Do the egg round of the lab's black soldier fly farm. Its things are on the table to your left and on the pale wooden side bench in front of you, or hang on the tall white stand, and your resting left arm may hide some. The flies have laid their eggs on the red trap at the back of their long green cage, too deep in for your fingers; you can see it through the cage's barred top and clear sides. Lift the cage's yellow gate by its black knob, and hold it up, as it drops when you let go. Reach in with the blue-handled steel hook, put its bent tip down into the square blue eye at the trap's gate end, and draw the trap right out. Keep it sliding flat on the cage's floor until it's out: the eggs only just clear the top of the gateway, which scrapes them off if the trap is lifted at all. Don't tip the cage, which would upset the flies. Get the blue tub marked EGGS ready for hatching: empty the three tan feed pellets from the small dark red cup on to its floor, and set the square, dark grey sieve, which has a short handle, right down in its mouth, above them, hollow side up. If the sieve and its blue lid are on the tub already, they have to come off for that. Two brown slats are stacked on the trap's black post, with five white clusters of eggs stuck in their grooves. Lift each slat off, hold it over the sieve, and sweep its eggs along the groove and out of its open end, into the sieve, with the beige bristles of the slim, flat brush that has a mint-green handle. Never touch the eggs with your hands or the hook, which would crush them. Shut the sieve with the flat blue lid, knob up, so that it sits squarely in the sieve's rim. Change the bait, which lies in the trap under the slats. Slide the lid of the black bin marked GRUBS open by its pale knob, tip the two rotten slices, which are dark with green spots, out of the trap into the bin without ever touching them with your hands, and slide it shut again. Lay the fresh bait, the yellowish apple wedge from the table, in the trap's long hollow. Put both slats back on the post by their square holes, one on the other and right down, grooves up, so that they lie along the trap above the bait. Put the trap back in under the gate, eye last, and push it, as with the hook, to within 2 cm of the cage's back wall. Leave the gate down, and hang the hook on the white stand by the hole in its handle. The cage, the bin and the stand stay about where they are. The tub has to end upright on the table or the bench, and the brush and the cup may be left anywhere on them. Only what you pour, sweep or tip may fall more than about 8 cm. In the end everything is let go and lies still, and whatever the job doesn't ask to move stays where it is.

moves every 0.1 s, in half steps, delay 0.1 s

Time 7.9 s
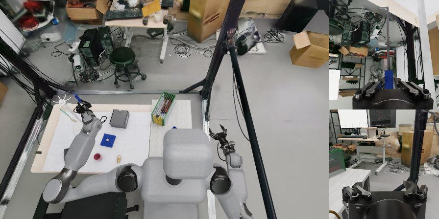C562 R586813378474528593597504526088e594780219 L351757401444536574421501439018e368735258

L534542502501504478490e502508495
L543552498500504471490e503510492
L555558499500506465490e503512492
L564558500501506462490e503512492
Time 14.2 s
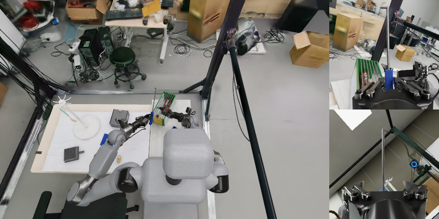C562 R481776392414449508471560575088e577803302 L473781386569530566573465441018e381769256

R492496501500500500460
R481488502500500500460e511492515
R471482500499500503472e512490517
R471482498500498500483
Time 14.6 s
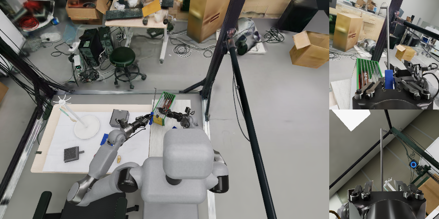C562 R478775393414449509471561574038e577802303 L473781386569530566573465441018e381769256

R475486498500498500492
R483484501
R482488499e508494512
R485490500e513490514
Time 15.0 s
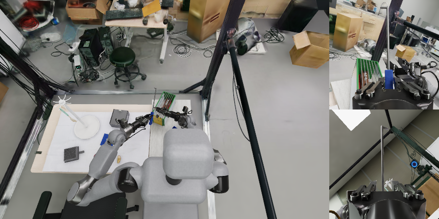C562 R474773393415449509471561574031e577801305 L473781386569530566573465441018e381769256

R487492499
R489492500
R491490500
R489490500
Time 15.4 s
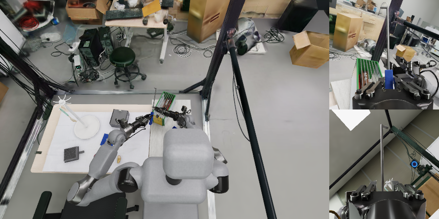C562 R472772393414449509471561574031e578800307 L473781386569530566573465441018e381769256

R494492501501500502470e509494509
R496494500500500500470e510494508
R500502500501500497480
R500498500502502499495
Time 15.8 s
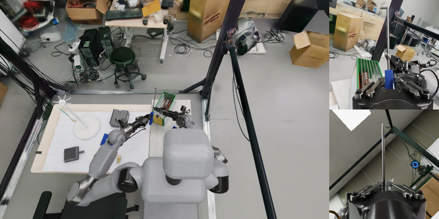C562 R471771393414449508471561574006e579800308 L473782386568531566573465441018e381769256

R500498500500500500495
R500498500500500500495
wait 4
L500500500500500500525
L500500500500500500525
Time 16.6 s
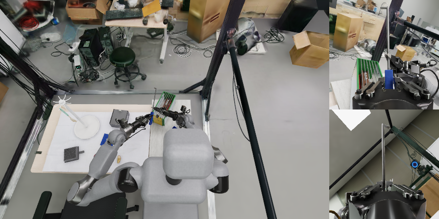C562 R471771393414449509471561574006e579800308 L473781386568530566573465441021e381769256

L500500500500500500520
L500500500500500500506
hold
hold
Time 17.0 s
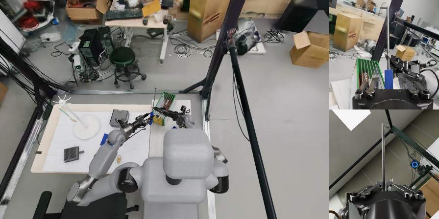C562 R471771393414449509471561574006e580800307 L473781386568530566573465441041e381769255

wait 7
R500502500498506496495 L498502496505496502500
R500502500499510492495 L498504495509492505500
R501500497497516484495 L498510486514484507500e503484459
R500498500495524478495 L496508482521478508500e511488447
R501492493495526478495 L504518470519478509500
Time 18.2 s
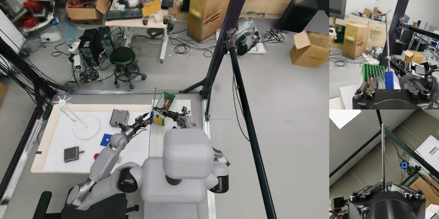C562 R472772395411460522489566574006e584801301 L471782385559525577581477446041e384769249

R500490489495524478495e536500453 L503516472519476509500
R499490492495524478495e530498460 L502514475519476509500
R499490492495522480495 L503514477519480507500
R498490490500512489495 L505512482510488502500
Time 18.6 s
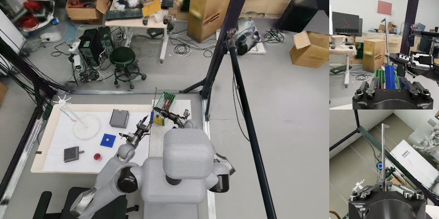C562 R471773395411477540513570570006e589801292 L470784381543515589590491458041e389771239

R499492494500510491495 L502512486507490501500
R501500502496514486495 L499506487511486504500
R500496496496516486495 L500514485511486504500
R500492496499510492495 L501512488508490503500
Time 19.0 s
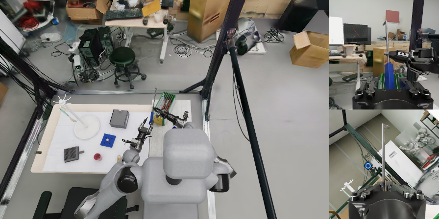C562 R472772395414486549527569567006e590802288 L470784379534508594594497466041e394773234

R498496495497514488495 L499514492505492502500
R500500500495522478495 L499510492508490503500
R497490493495524478495 L499510494503494503500
R495488494495524480495 L502510495
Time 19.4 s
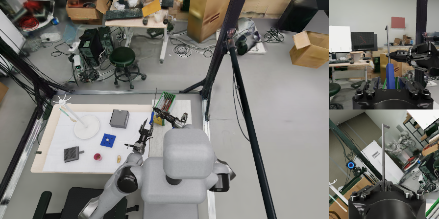C562 R473773396421500562546567559006e588803286 L470785378529504596596500471041e398775232

R494492492493524479495 L499506498
R495492494495524478495e482502528 L499504498
R495488494497518484495e498494538
R493490494500512489495
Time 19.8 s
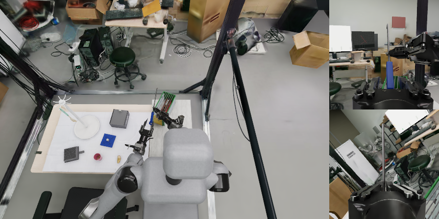C562 R472773395434514574565561546006e583805288 L470786378529505596596500471041e398775231

R494494496500506496495
R494494496e503496512
Re508496512
hold
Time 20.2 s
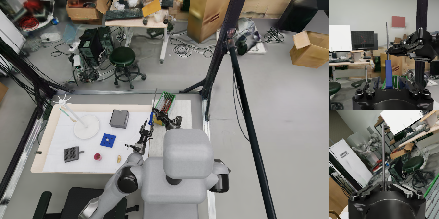C562 R472773395436515575567559545006e583804291 L470786378529505596596500471041e398775231

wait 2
L502502504
L503502507
L503502512
L504500514
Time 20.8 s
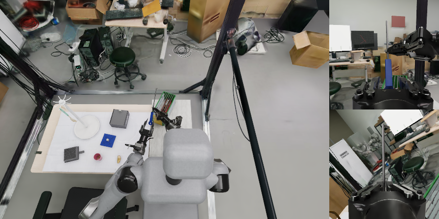C562 R472773395436515575567559545006e583804291 L470786379529505596596501471041e398776232

L506500513
L507500510
L504502509
L504502509
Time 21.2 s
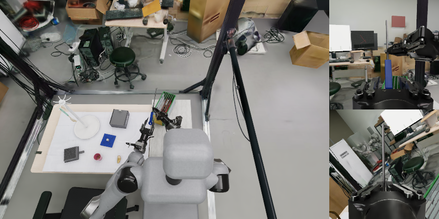C562 R472772395436515575567559545006e583804291 L471786381529505596596501471041e399778234

L502502505501500497466
L502500504501500497466
L501502502500500500475
L503500501500500500492
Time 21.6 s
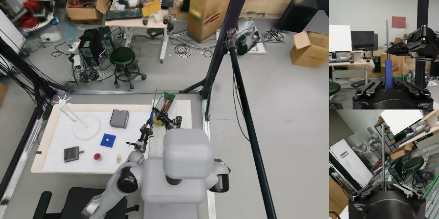C562 R472772395436515575567559545006e583804291 L471786382529504596596500471016e400779235

L503500501500500500492
L502500499500500500492
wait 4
R499500498500498500530
R499500498500498500530
R501502502500500500524
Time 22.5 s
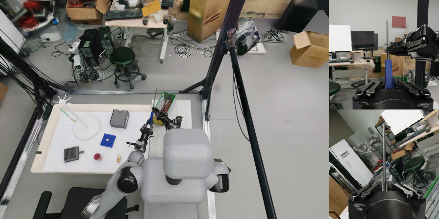C562 R471772394435515575566560545028e583804292 L471787381529505596596500471016e400780235

R502504504499502498508
R501504502
hold
hold
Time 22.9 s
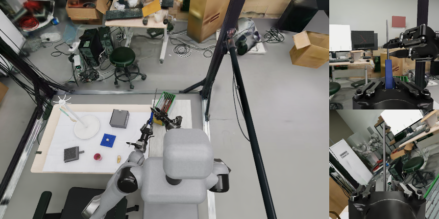C562 R472772395436515575567559545035e583804291 L471787381529505596596500471016e400779235

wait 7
R506498493500500500510
R514496487500500500511
R525494473500500500508e541488488 L496506491498500501490
R532490464e551484481 L493514479496502502490
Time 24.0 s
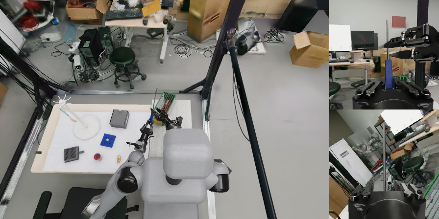C562 R473772393436516575567559545044e585804290 L471787381529505596596500471016e399779234

R525490467 L487524462491502504490
R517492475 L482532451488502503490
R510496489 L482534445488502503490
R505496496 L481538443487502506490
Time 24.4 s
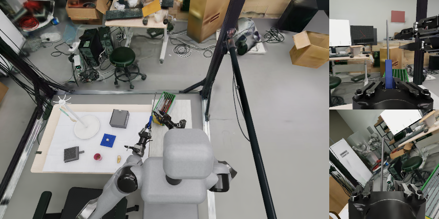C562 R478771388436516575567559545045e591801287 L468792372530511595595500470016e396768228

R502496499 L481538443487504506490
Re511494506 L482536445486504504490
Re512492508 L480536446486502504490
L481536443487502506490
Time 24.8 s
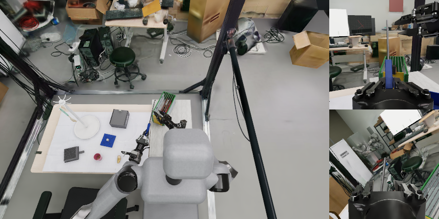C562 R478771388436516575567559545045e592801288 L464799361531520593595500468016e392755222

L481538443487502506490
L481536443486502504490
L482536445488504503490
L482536445489504505490
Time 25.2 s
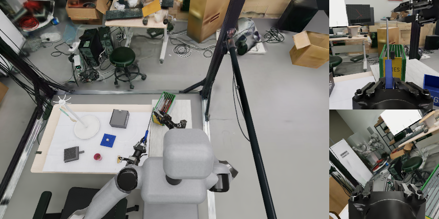C562 R478771387436516575567559545045e593801288 L460805350532528590594500467016e390742218

L479544448485502507490
L481548454481502506490
L485552463479504507490
L489554470477506508490
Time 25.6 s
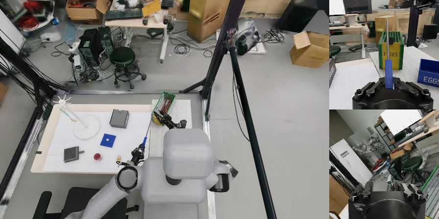C562 R478771387436516575567559545045e593801288 L457814341532540586594500465016e389734217

L494560481475506509490
L496558491476504511490
Re509494505 L499536498485504507490
Re509494505 L503526501488504503490
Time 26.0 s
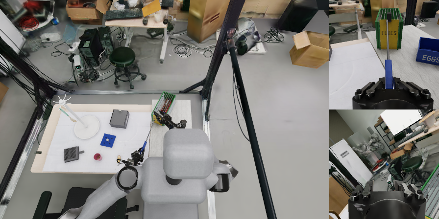C562 R478771387436516575567559544045e593800288 L456824339532554578592500462016e385734221

L502532499485504505490
L501530502487502506490
L501522502491502504490
L501520502493502503490
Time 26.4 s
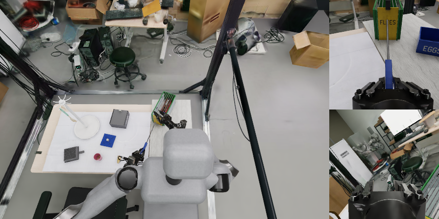C562 R478771387436516575567559545045e594800289 L456830338531562572592499460016e383737224

L498512501
L498512501495500502490
L499514498493500503490
L501512502495502502490
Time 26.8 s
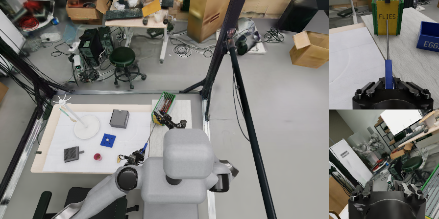C562 R478771387436516575567559545045e594800289 L455833338530566569592500460016e383739226

L503512501494502501490
L500514500494502501490
L499510498
L497506499
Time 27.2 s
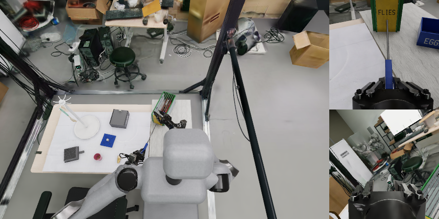C562 R478771387436516575567559545045e594800289 L456834339531568567591499459016e382740228

L499504498
L499504498
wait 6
R501498502e501500497
R501492506505500502500e500500496
R503482516511498504500e497502493
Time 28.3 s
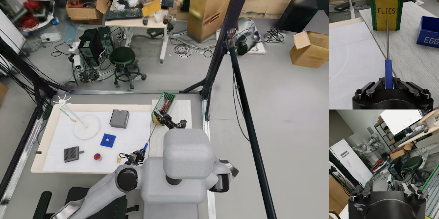C562 R478769388436514575567559546045e594800289 L456835338531568566591499459016e382740228

R506478524514498502500e493504490
R509474529518500501500e489506490
R507472530521498502500e488508488
R510474531522496501500e486508484
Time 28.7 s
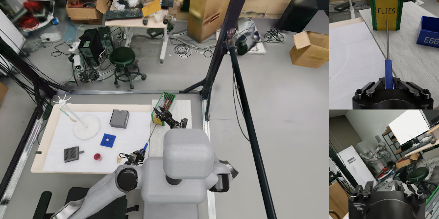C562 R479763392434502575564553555045e592801287 L456835338531568566591499459016e382740228

R514476531526496499500e485510482
R514484527527494497500e485510481
R513496523525494493500e483510481
R513508518524492489500e481510482
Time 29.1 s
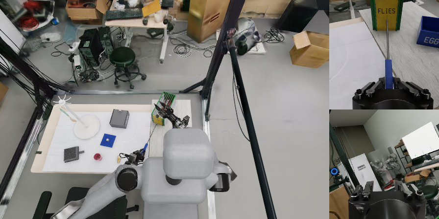C562 R481758397430489571563539568045e589803284 L456835338531568566591499459016e382740228

R510520513524490485500e480510480
R514536511520490482500e479510479
R513552505515488480500e479510479
R513566501512486479500e479508479
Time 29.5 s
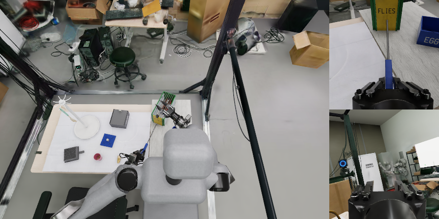C562 R482763398422487562559518578045e586805280 L456835338531568566591499459016e382740228

R515580495509484476500e482508480
R518590492505486476500e482508480
R521592488501486478500e482506480
R520594482497486479500e483506481
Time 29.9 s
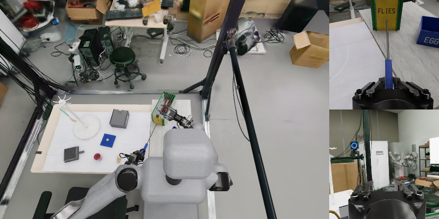C562 R485780395414498551551504586045e582806276 L456835338531568566591499459016e382740228

R523594483495486480500e484506483
R521588479494488481500e484504485
R522576481493490484500e488504488
R518562481492492488500e491502489
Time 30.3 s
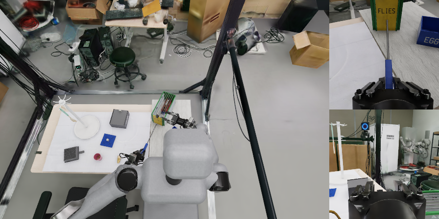C562 R489797390410512542542500591045e580807274 L456835338531568566591499459016e382740228

R516548486494494492500e492502493
R509530491496496495500e493502494
R505514498e497502497
R502506499
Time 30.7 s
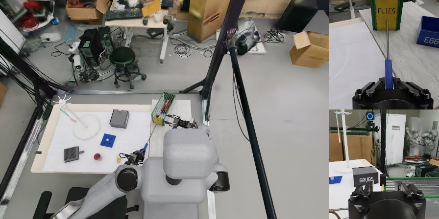C562 R491803388409517539540500592045e579807273 L456835338531568566591499459016e382740228

hold
hold
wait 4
R491502504500500500495
R484504507500500500495
